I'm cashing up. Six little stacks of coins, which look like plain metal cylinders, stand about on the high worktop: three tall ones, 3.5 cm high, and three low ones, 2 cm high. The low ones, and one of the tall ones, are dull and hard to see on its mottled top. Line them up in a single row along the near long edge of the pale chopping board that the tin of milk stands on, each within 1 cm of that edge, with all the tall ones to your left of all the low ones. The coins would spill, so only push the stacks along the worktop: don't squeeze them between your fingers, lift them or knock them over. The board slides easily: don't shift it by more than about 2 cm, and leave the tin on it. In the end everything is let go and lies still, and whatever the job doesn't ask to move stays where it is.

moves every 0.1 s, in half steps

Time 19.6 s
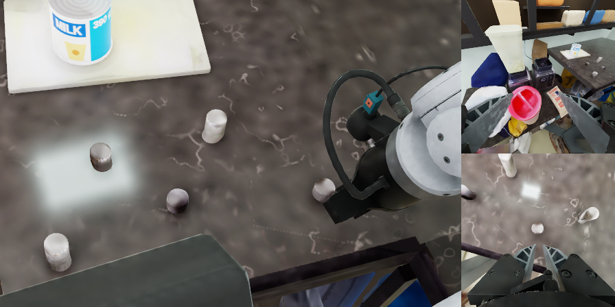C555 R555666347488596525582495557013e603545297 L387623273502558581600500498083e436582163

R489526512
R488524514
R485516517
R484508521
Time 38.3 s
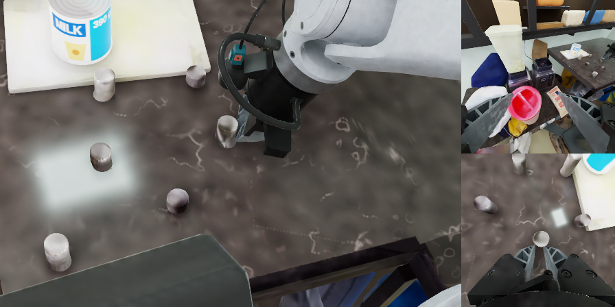C555 R524670370471595510497489599013e594568322 L387623273502558581600500498083e436582163

R470500498
R469500496
R470502498500502500500
R470502498
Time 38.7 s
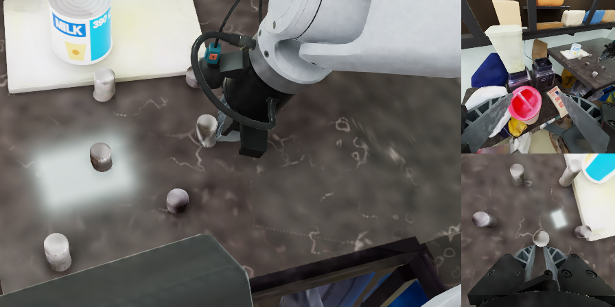C555 R518670370471595510499489599013e590567324 L387623273502558581600500498083e436582163

R470502498501502498500
R470500500501504498500
R470500498
R470502498498502499500
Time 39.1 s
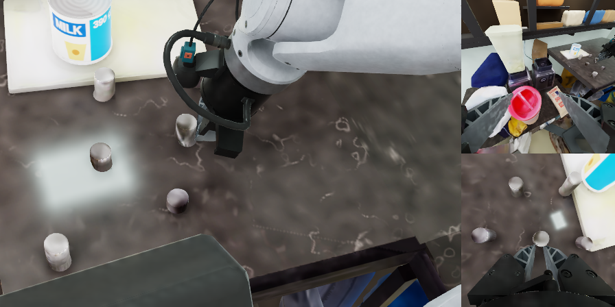C555 R512670369472595511501489599013e587567327 L387623273502558581600500498083e436582163

R470502500498504499500
R470500500501504498500
R470500500501506498500
R470500498500506500500
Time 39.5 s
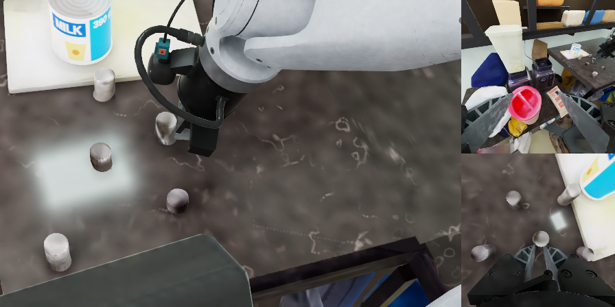C555 R506670369472595512506489599013e582568330 L387623273502558581600500498083e436582163

R470502500500506500500e471488515
R472502502501508498500e466486515
R472500505503506497500
R472500502501506498500
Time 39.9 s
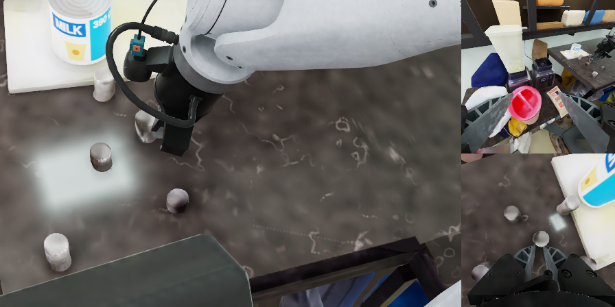C555 R500670370473595514512489599013e577566332 L387623273502558581600500498083e436582163

R469500502500510500500
R470502500498512499500
R472502502500512497500e463486512
R470502503501514498500e458482511
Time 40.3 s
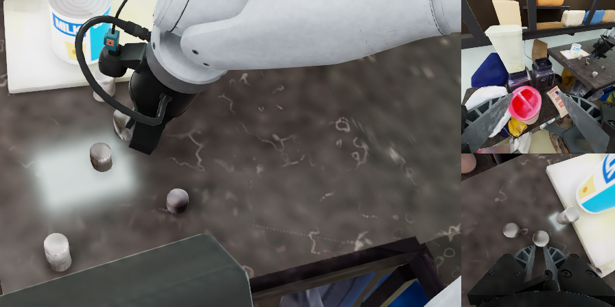C555 R494670370475596515522490597013e572566335 L387623273502558581600500498083e436582163

R472500507501516498500
R471500506500518500500
R471500506500520500500
R472500505498524499500e455486508
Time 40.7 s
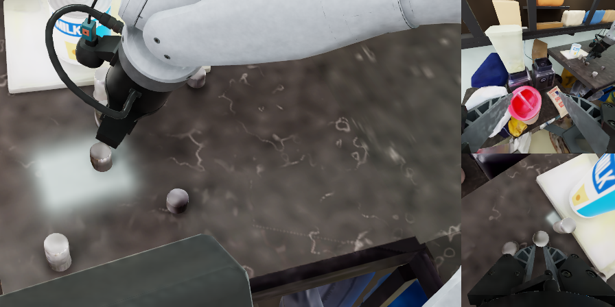C555 R488670371477596518537492593013e566566336 L387623273502558581600500498083e436582163

R475502504498522499500e451478507
R477498511501524498500
R474500512500532500500
R481500507500520500500
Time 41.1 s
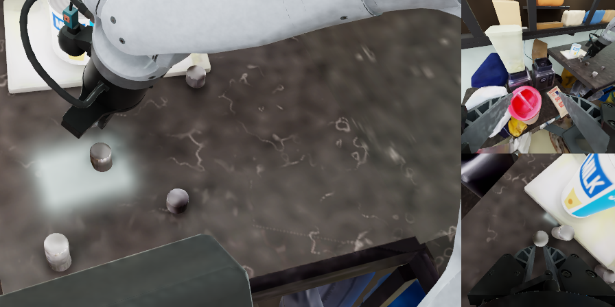C555 R484670372480596521554493584013e558564338 L387623273502558581600500498083e436582163

R482500505500520500500e463488502
R481500510497532500500e456484501
R478498516500534500500
R480500517500534500500
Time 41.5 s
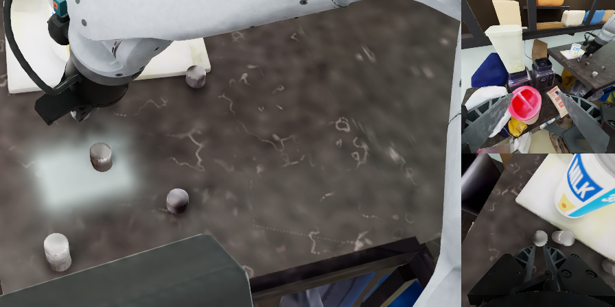C555 R480670374484596524573495569013e551563338 L387623273502558581600500498083e436582163

R481502513499534502500
R481500513499534502500e459492498
R485500511499528502500e460488497
R490498515501520498500
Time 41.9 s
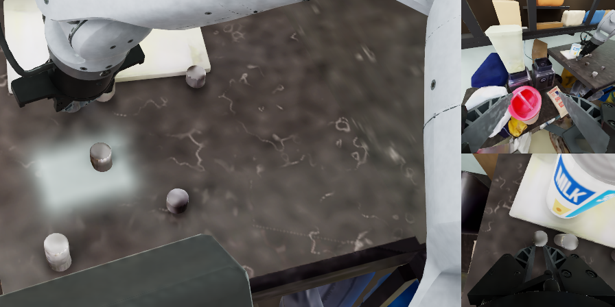C555 R477670377488596525587498550013e545563338 L387623273502558581600500498083e436582163

R494500513500518500500
R492500512502518501500
R493500508500514500500
R495500503500508500500
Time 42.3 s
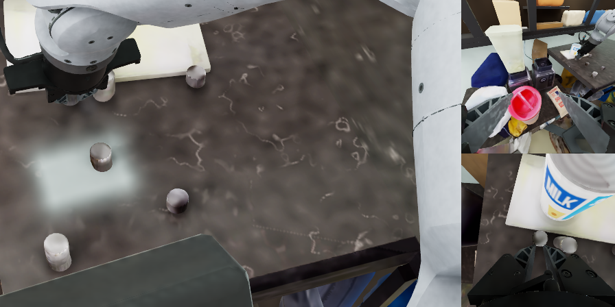C555 R476670379490596526592498540013e543564338 L387623273502558581600500498083e436582163

R500496497
R505490488
R511446478
R514406472
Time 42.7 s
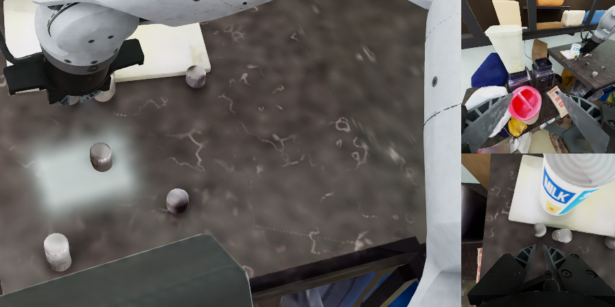C555 R477664375491596526592498539013e545561338 L387623273502558581600500498083e436582163

R506430487
R500474500
R504498501
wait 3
R499502492e500502500
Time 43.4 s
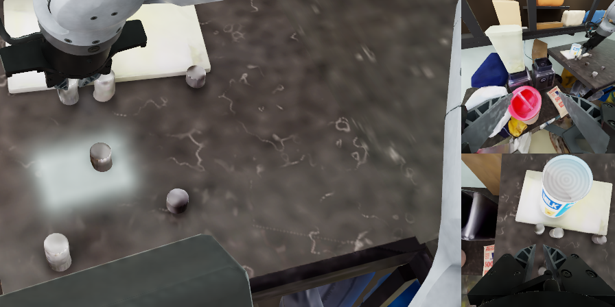C555 R477658374491596527592498539013e548556336 L387623273502558581600500498083e436582163

R494508468e502506501
R483514437502502501500e502514504
R481516406e503520505
R484514382499502502500e505524507
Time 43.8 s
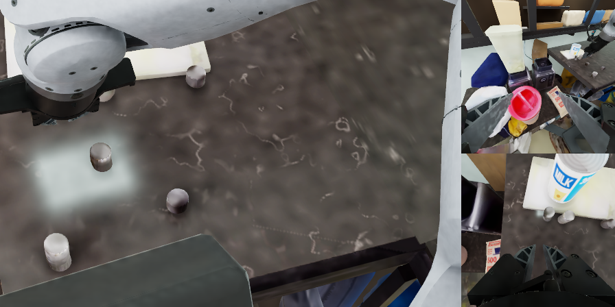C555 R475660360491595529593497537013e549559337 L387623273502558581600500498083e436582163

R492506367500506503500e506528508
R503498361497506503500e506530508
R514492363496506502500e508528507
R525486375496508502500e506526505
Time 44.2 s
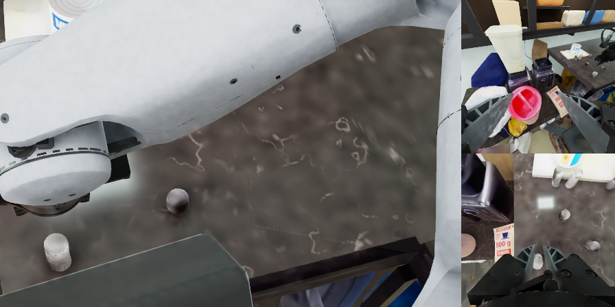C555 R477659334492595529595498530013e550564339 L387623273502558581600500498083e436582163

R529484392494506500500e507524504
R526486419496504502500e507518504
R517490451e504512501
R507496480e503504500
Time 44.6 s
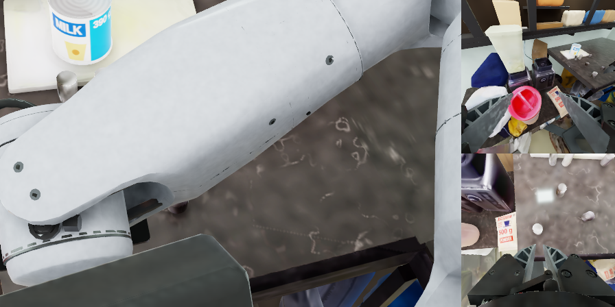C555 R482656320493596527596499528013e550567339 L387623273502558581600500498083e436582163

R500498494
hold
hold
hold
R497512500
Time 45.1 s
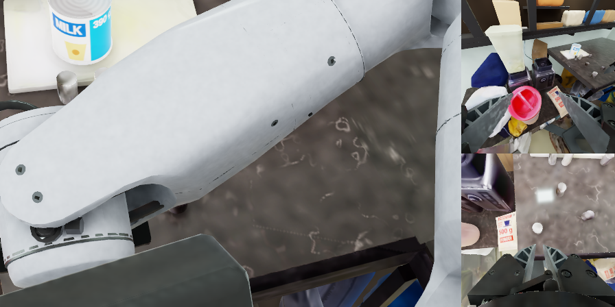C555 R482657320492596527596500527013e550567339 L387623273502558581600500498083e436582163

R496524502
R500532503e482492500
R499532504e480488498
R498528509501502498500
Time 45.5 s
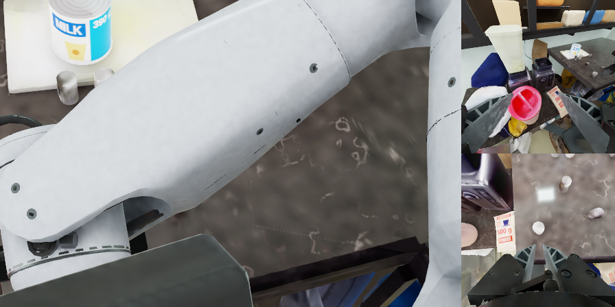C555 R481662320492596527596500527013e548567339 L387623273502558581600500498083e436582163

R498528506
R499530507
R496530510
R496528510
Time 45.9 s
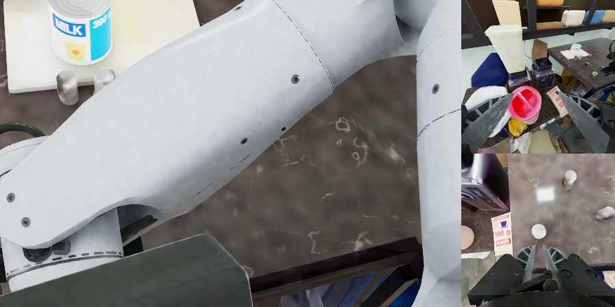C555 R480668322492596527596500526013e546569340 L387623273502558581600500498083e436582163

R495520517e490494499
R494512524e494488498
R492504530
R493504529
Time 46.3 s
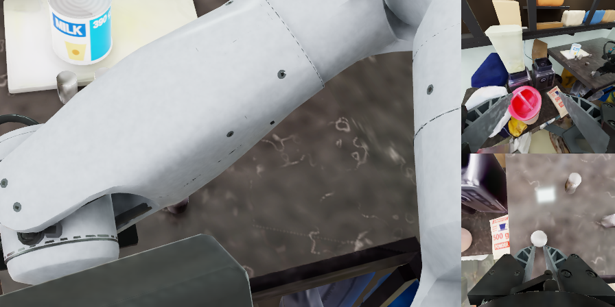C555 R479670327493596527596500527013e545569340 L387623273502558581600500498083e436582163

R493502529
R493500532
R493500532
R493500532
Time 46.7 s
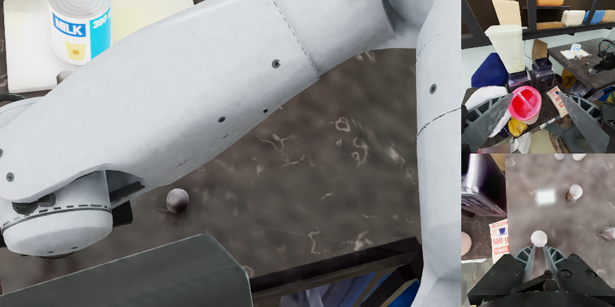C555 R477670332493596527596500527013e546569340 L387623273502558581600500498083e436582163

R493502532
R493502532
R493500532
R495500530
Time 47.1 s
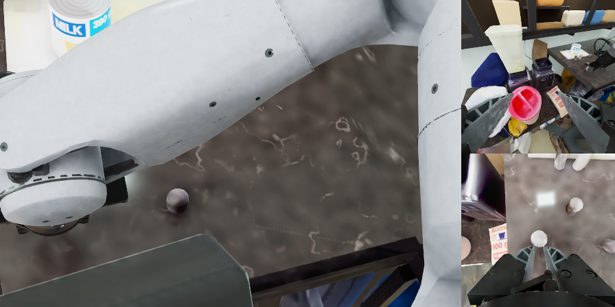C555 R476670338493596527596500527013e546569340 L387623273502558581600500498083e436582163

R493500532
R493500532
R492500530
R492502530e493492499
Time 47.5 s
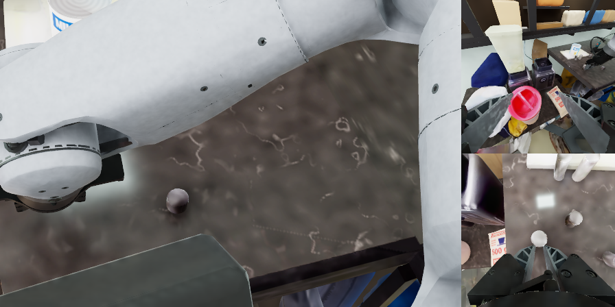C555 R474670344493596527596500527013e546569340 L387623273502558581600500498083e436582163

R492502530e493492499
R493500532
R492500530
R493500529
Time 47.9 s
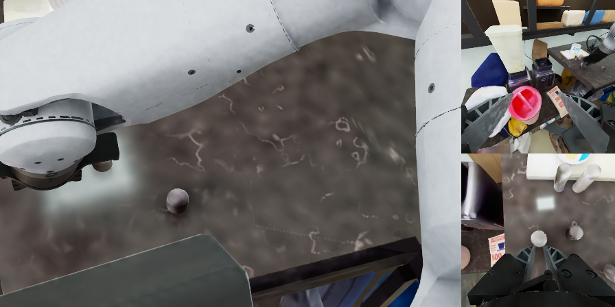C555 R473670350493596527596500527013e545568339 L387623273502558581600500498083e436582163

R493502529
R492502527
R492502527
R492502527
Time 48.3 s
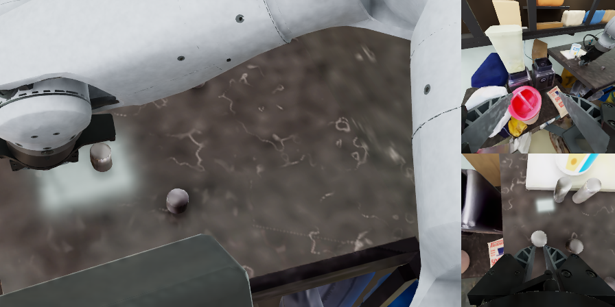C555 R471670356493596527596500527013e544568339 L387623273502558581600500498083e436582163

R490502529
R490502529
R492500527
R492500527
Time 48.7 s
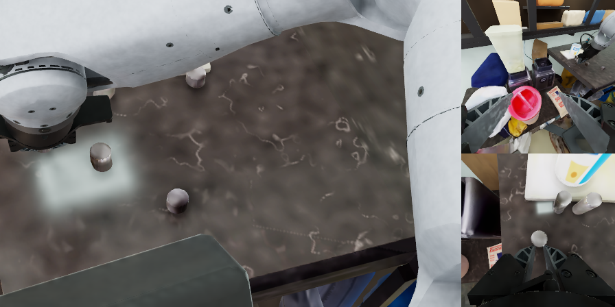C555 R470670361493596527596500526013e543569339 L387623273502558581600500498083e436582163

R490500529
R489500528
R489500528
R489500528
